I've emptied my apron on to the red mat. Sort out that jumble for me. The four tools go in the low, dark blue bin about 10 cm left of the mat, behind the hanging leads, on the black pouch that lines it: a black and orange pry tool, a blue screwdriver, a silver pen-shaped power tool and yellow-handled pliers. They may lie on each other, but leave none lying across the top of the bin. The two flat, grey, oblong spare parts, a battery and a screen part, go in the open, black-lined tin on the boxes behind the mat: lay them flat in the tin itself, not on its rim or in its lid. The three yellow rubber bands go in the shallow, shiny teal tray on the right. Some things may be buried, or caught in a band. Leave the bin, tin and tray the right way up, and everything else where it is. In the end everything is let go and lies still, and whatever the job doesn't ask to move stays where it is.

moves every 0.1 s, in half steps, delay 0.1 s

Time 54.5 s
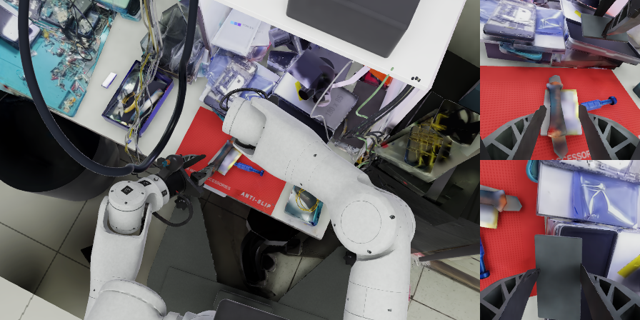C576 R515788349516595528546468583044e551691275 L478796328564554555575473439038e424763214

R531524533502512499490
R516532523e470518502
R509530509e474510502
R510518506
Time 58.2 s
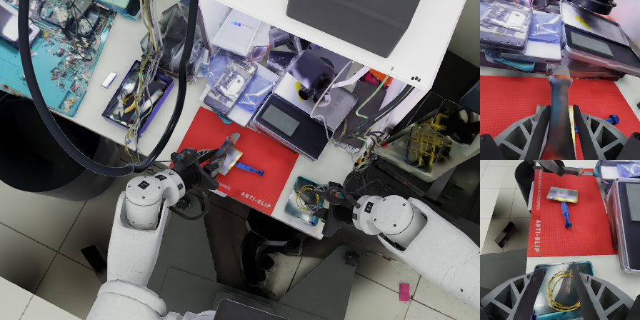C576 R537785302441574532547500588032e611688228 L486796333562553557577473442028e431766217

hold
hold
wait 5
R493502504 L490498498501500502490
R485506510498500496500 L480498492502500504490
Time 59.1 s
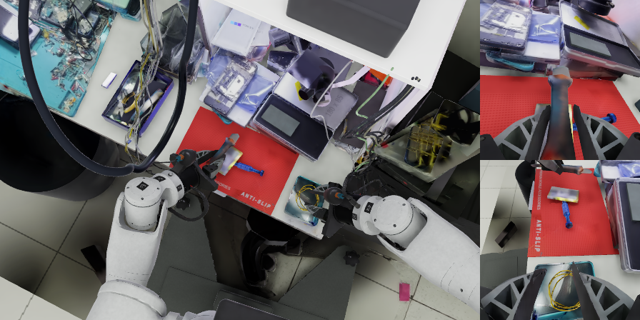C576 R536785302441575531547500588032e610687229 L485796332562553557577473442028e430765216

R467510524494498489500 L455500483505498509490
R453514536494496485500 L435502475507498514490
R435522548493492481500 L409506464510498520490
R425530555490492476500 L395506458511500521490
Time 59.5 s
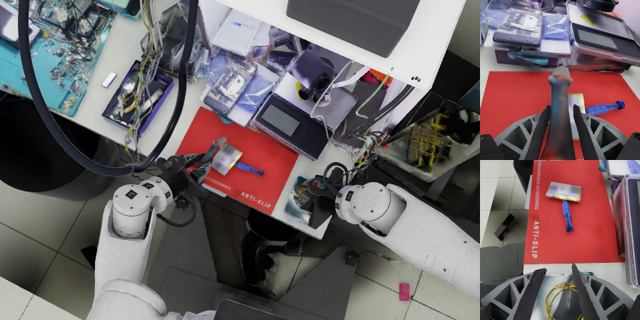C576 R529789307448581526545500589032e604687241 L475795329558554561579482441028e425761210

R417528561492492475500e419528601 L385508456510498524490
R417528561490492476500e412538591 L381506463510498524490
R427524551491494482500 L382502476502498512490
R439518543494496485500 L379500489493498504490
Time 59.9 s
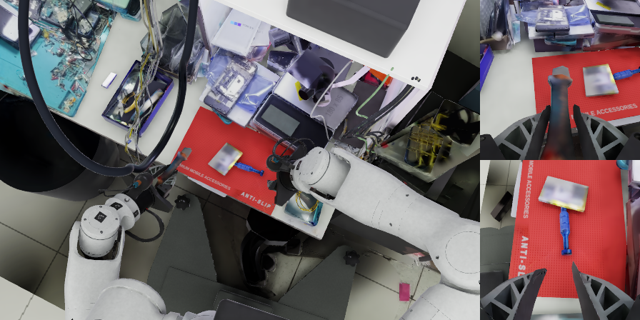C576 R513796318462591516540500592032e587691261 L452794322550556566580498441028e417752200

R464512530497498490500 L377496506491498500490
R474506520497498495500 L377492515492498497490
R494502510 L380490524492498497490
R496498505 L381488531492498497490
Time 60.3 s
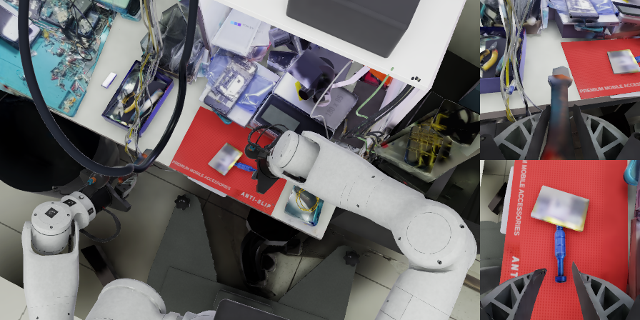C576 R506798323468594513538500593032e576693268 L428794322551560562581492441028e408748204

L405490561490498494490e451498584
L426496588488498490490e454500614
L463496614490500485490
L490500623490502485490
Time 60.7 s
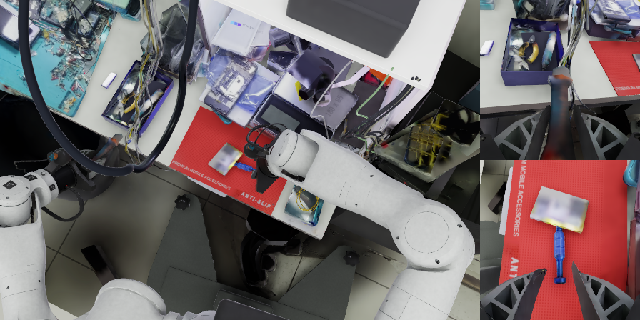C576 R506798323468594513538500593032e575693268 L410794334554562557580482443028e399746221

L515500621496502488490
L526502615503502492490
L543508599509504495490
L553508594512504498490
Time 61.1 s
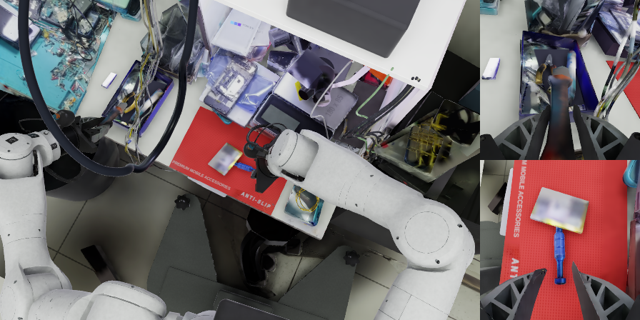C576 R506798323468594513538500592032e575693268 L413796356559559554578475442028e397746245

L555510580511502499490
L551512568511502499490
L539518549506502499490
L532522535
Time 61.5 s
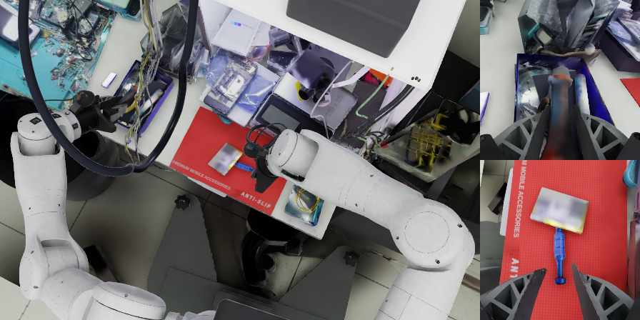C576 R506798323468594513538500592032e575693268 L422799370560556557577479439028e403748257

L522520525
L515518517
L507510510502500499514
L505502506502500499509
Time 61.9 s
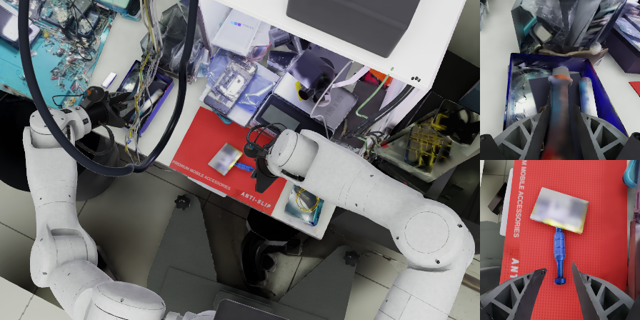C576 R506798323468594513538500592032e575693268 L426804375561555557576479439028e407749263

L502500504500500500506
hold
hold
hold
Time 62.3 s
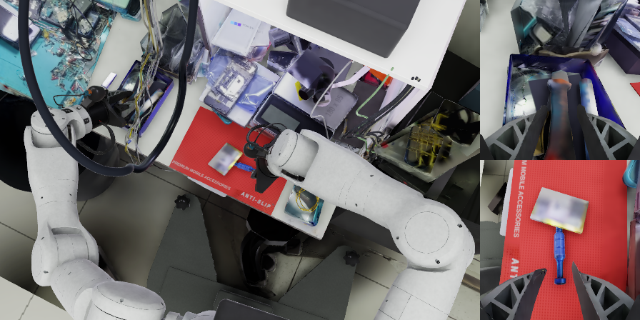C576 R506798323468594513538500592032e575693268 L426804375561555558576479439036e408749264

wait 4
R498508501
R495518503
R488538504500496500500
R485552506
R488552502
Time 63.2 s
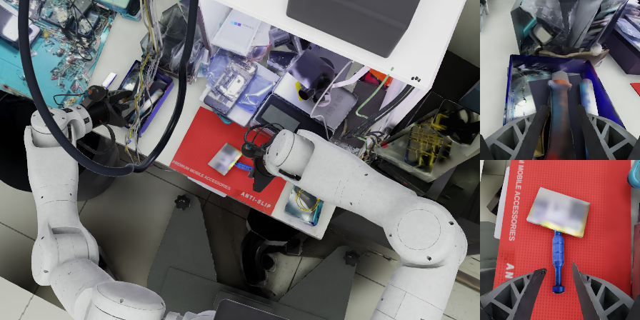C576 R504803324468594513537500593032e573696270 L427804375561555557576479439036e408749264

R490544503
R496534505
R496530502
R500522500e499524498
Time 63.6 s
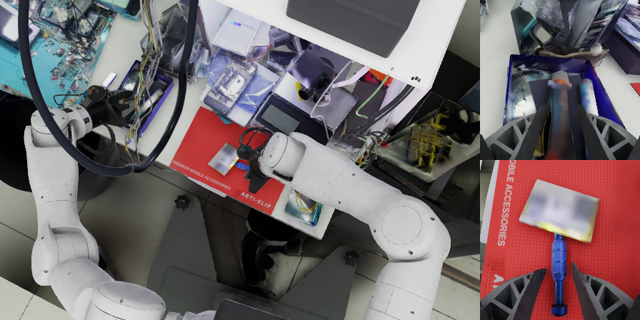C576 R502810325468594512537500593032e569702271 L426804375561555557576479439036e408749264

R502516499e504520498
R500506500500498500468 L498490496500500500508
R500502500500498500468 L495482494500500500508
R500502500500500500483 L474466475
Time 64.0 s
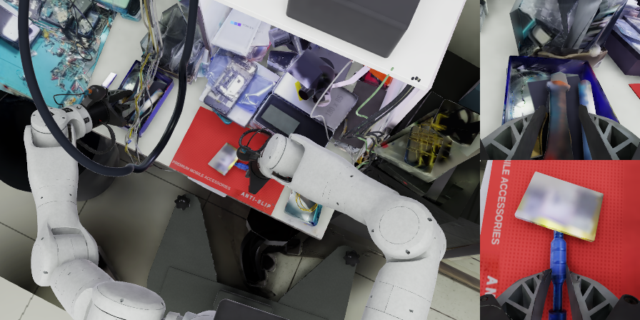C576 R502813325468594512536500593017e569705271 L427803375561555557576479439041e407749262

R500502500500500500484 L460456458499500503500
R509500495500500500484 L445466425498502513500
R519500493500500500484 L441478400494506519500
R538496487 L449494380495504521500
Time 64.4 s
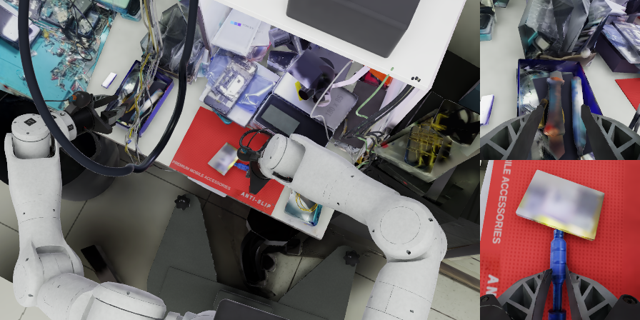C576 R502813325468594512536500593017e569705271 L420795368560556557577481438044e401748254

R551492480 L464496374499504519500
R542470485 L492508367504500512500
R522448491 L510510368509498509500
R492444497502490499490e512474494 L542514377511506508500
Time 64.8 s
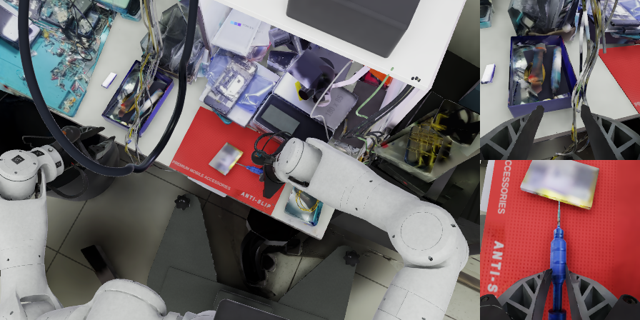C576 R511809322468594512536500593017e576700268 L414792341553562558577493437044e397746227

R474452498501482497490e493480504 L565512392514514509500e547506387
R444468497500466491490 L593510418516522505500e543506421
R424478501502450486490 L608508439515528503500
R417482500502446486490 L617504457513534502500
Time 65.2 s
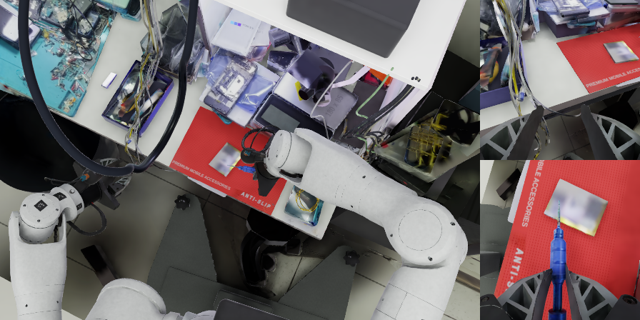C576 R503800321471596506517499599017e571695270 L430794323557558558569505427044e404747208

R426484505501446484490e400496525 L621500468512534501500
R436488506502454486490e414504518 L624496483503538494495
R439488505501466493490 L625490498495540487495
R462492502499476494490 L607486510494536488495
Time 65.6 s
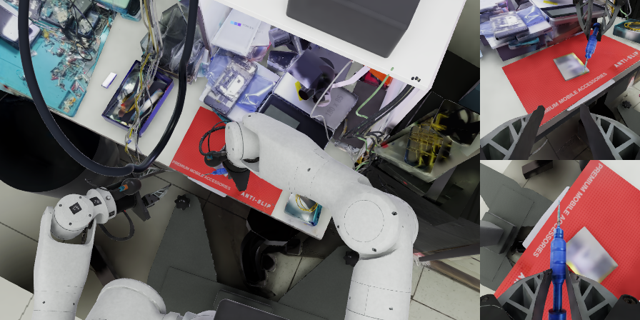C576 R488797320480598496480500598017e552693275 L455795316572554543547506412041e404748210

R479496504502486495490 L591486511494530489500
R494500505503494496490 L560488512498520492500e507522553
L539490509500512496500e510518533
R504502503e509510500 L517496507
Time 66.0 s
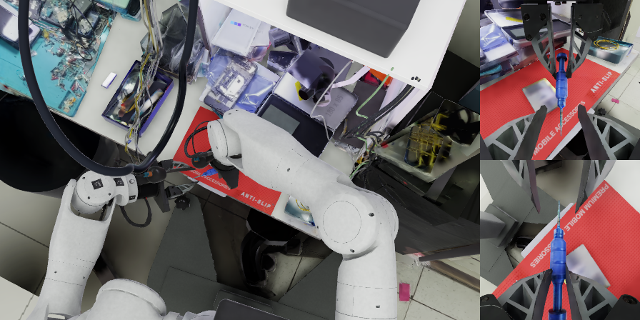C576 R483796321483598495471500596017e545694276 L471793318582551526530500405037e403752222

Re510510502 L505498502
hold
hold
hold
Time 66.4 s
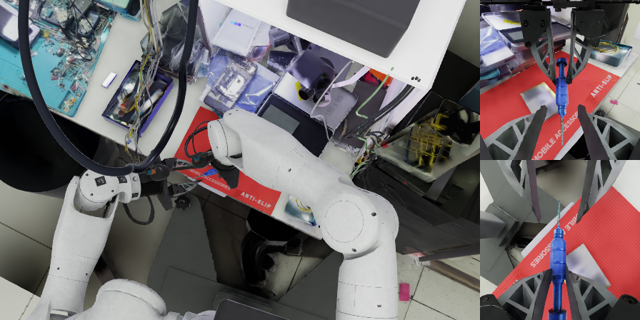C576 R483797321483598495471500596017e546695276 L473792318583550525529500404037e404753224

hold
hold
hold
hold
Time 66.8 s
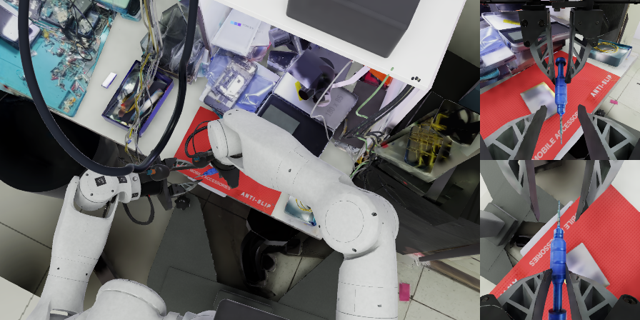C576 R484797321484599495471500596017e546695276 L473792318583550525529500404037e404753224

hold
L508504503
L515510503
L527516509
L537522510
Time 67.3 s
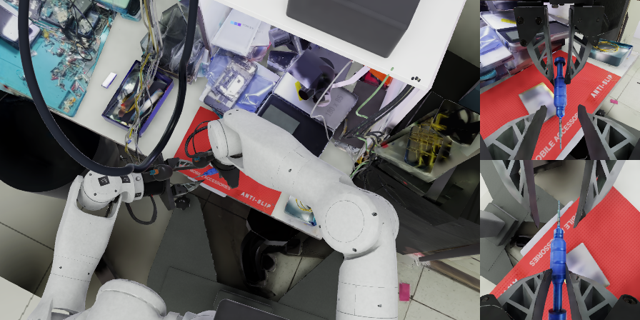C576 R484797321484599495471500596017e546695276 L475794319583550525529500404037e404754225

L534516509
L524512508
L512506505500500500463
L504502503500500500463
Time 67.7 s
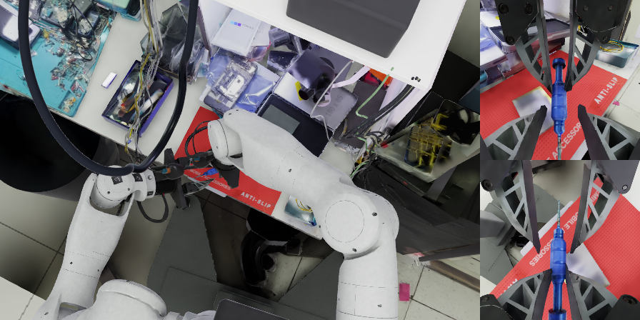C576 R484797321484599495471500596017e546695276 L480797320583550525529500404029e407756227

L501500502500498500479
L501500502499498498485
L500500500499500498485
L500500500500500500485
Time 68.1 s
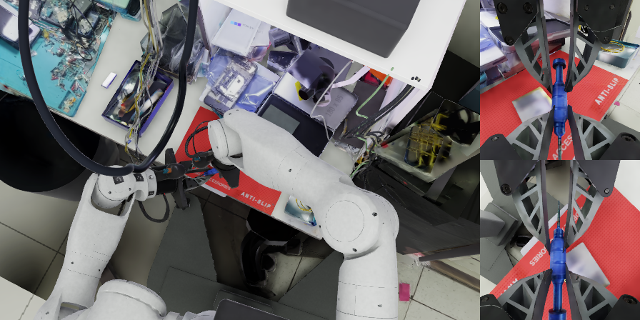C576 R484797321484599495471500596017e546695276 L481797320583550525529500404016e407756227

hold
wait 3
R499500498500500500514
hold
R500500500498500501496
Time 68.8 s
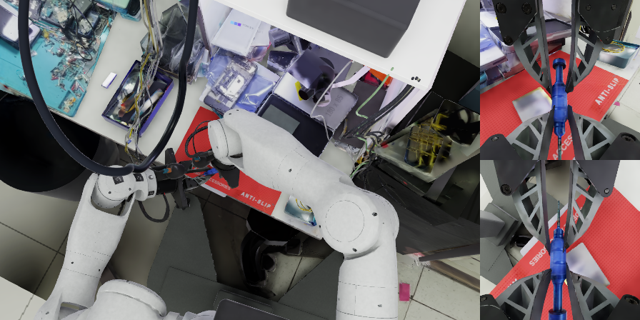C576 R484797321484599495471500596023e546695276 L481797320583550525529501404016e407756227

R500498500500500500490
R500500500500500500495
hold
hold
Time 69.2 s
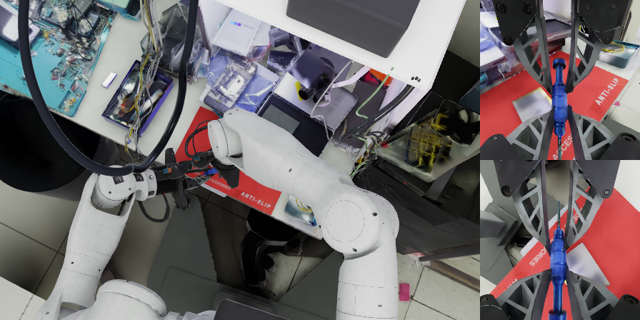C576 R484797321484599495471500596018e546695276 L481797320583550525529501404016e407756227

hold
R502498499500500500512
R502498499500500500512
R504478503500500500506 L488500499501496502490
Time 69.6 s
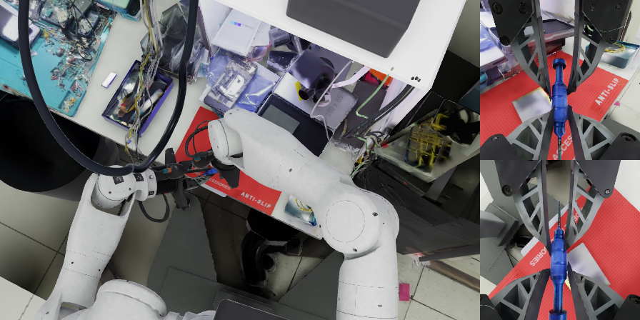C576 R484796321483598495471500596026e546695276 L481797320583550525529501404016e407756226

R506460503 L475500500502490504490
R511470517504482495512 L447500498505478509490
R512490523507462492512e480508501 L426498496506470512490
R513516534509450486521e463530503 L400498489508462516490
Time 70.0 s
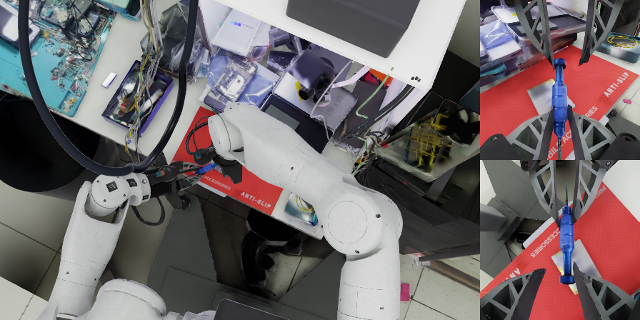C576 R486791323486599495461499592037e545692276 L473796321577553536539505408016e407754220

R508530537509444486516 L384498489512454519490
R505532531509450486519 L377498490501460511490
R511526530508460489512 L378496496491466500490
R508518520505472493509e484532499 L375492511487472493490
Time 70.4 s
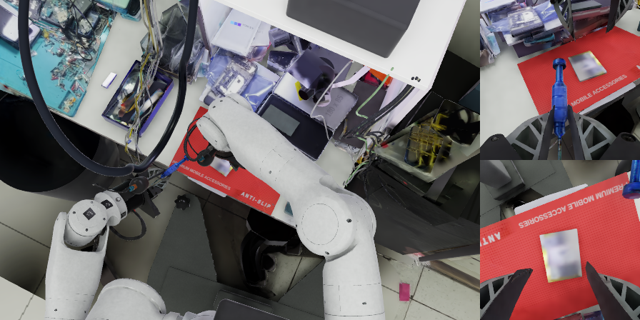C576 R487796329496600498432499573060e537697276 L453795320560557556561514422016e409749204

R506512512503484494500e495528498 L378492512482476487490
R494506501 L375488520482476487490e484502526
R496502500 L378484525485478488490e480502535
L395488555485482483490
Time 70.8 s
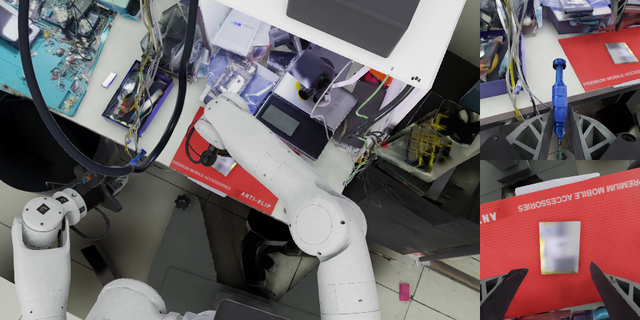C576 R488798332500600500422500562069e535702275 L424794322553561559576497435016e406748207

L411492580484484481490
L449492610488492481490
Re509512500 L483496624493500481490
Re510514502 L515498623493504481490
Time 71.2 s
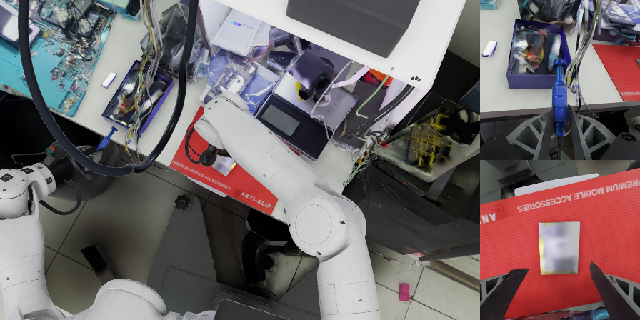C576 R488798332501600500421501562069e535702275 L409794338556561557580479444016e399748226

L531500617491506482490
L553502601487506484490
R505500504 L566500592485506488490
L570500578487508489490
